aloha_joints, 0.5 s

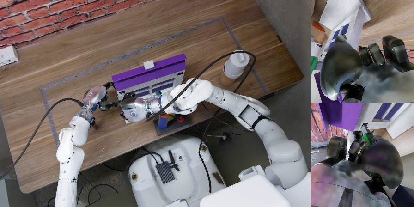R joints -21 -21 -40 -121 -64 50 49, 452 126 250, 38 10 -92, -9 -99 -14, 9, tips 44 -150 235, 44 -168 235, 32 -140 150, 53 -143 142, 67 -149 120. L joints 49 60 19 -105 1 -3 -22, 542 159 165, -5 -70 -71, 100 -7 0, 56, tips -13 134 241, -12 204 239, 4 149 142, 22 153 132, 41 163 118. Camera 101 162 1357, 28 -12 -95, -39 -92 0
[0.864, 1.054, 0.340, -1.840, 0.011, -0.045, -0.393, 0.59, -0.013, 0.134, 0.241, -0.012, 0.204, 0.239, 0.004, 0.149, 0.142, 0.022, 0.153, 0.132, 0.041, 0.163, 0.118, -0.366, -0.369, -0.698, -2.115, -1.116, 0.866, 0.861, 0.10, 0.044, -0.150, 0.235, 0.044, -0.168, 0.235, 0.032, -0.140, 0.150, 0.053, -0.143, 0.142, 0.067, -0.149, 0.120]

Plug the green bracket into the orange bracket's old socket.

[0.856, 1.030, 0.363, -1.841, 0.037, -0.032, -0.377, 0.57, -0.013, 0.133, 0.241, -0.012, 0.204, 0.239, 0.004, 0.149, 0.142, 0.022, 0.153, 0.132, 0.041, 0.163, 0.118, -0.274, -0.310, -0.789, -2.013, -1.095, 0.893, 0.943, 0.00, 0.044, -0.151, 0.235, 0.044, -0.168, 0.235, 0.032, -0.140, 0.150, 0.053, -0.143, 0.142, 0.067, -0.149, 0.120]
